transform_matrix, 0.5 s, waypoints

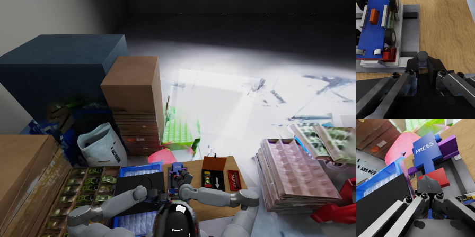R 495 7 240, 68 20 -71, -22 -86 -45, 0. L 341 73 105, 4 -64 -77, -100 -5 -1, 16. Camera -68 -8 1436, 71 1 -71, 1 -100 0
right matrix: 0.701 -0.219 0.679 0.495 -0.462 -0.865 0.198 0.007 0.544 -0.452 -0.707 0.240; gripper: 0.000
left matrix: 0.025 -0.999 0.040 0.341 -0.769 -0.045 -0.638 0.073 0.639 -0.015 -0.769 0.105; gripper: 0.016

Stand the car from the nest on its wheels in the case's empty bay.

right matrix: 0.699 -0.219 0.681 0.494 -0.464 -0.863 0.198 0.007 0.544 -0.455 -0.705 0.239
left matrix: 0.022 -0.999 0.024 0.312 -0.765 -0.033 -0.643 0.071 0.643 -0.004 -0.766 0.104; gripper: 0.007
